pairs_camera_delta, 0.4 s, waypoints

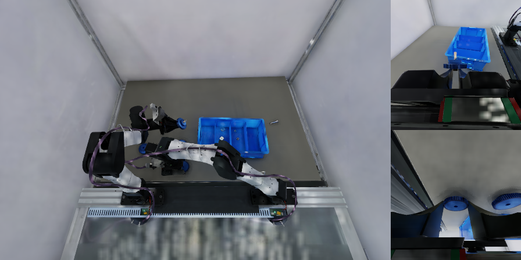R -69 188 855, 6 49 87, -5 -87 49, 61. L -87 -30 835, 98 -15 11, 18 86 -48, 12. Camera 855, -4 -48 -87

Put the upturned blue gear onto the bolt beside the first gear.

R: position x=+0 y=-3 z=-6 rotation rx=-0.1 ry=-0.4 rz=+0.2 grip=-41 | L: position x=+0 y=+0 z=+0 rotation rx=+0.1 ry=-0.1 rz=-0.1 grip=-12
